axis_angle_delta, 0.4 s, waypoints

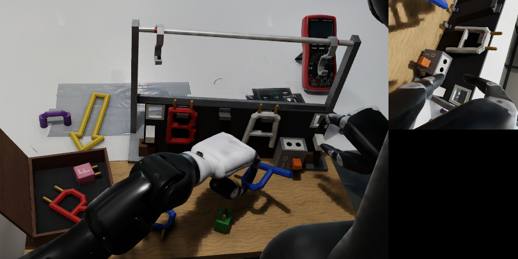R 424 -162 148, 60 48 -64, 57 30 76, 24, tips -6 89 168, -6 137 177, -16 96 119, -34 97 119, -51 98 109. L 383 -33 75, 5 -46 -89, 65 -66 38, 10, tips -13 100 168, -14 139 175, 1 103 122, 22 107 121, 38 110 118. Camera -115 202 719, 70 -17 -70, -14 -98 10

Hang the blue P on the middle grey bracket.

right position: -2.3 5.4 2.0; rotation: 0.72 0.57 0.40 30.2; gripper: 2.8; thumb: 0.0 0.1 0.0; index: 0.0 -0.1 0.0
left position: -2.3 1.8 2.0; rotation: -0.87 0.34 0.35 33.6; gripper: 0.0; index: 0.0 0.0 0.0
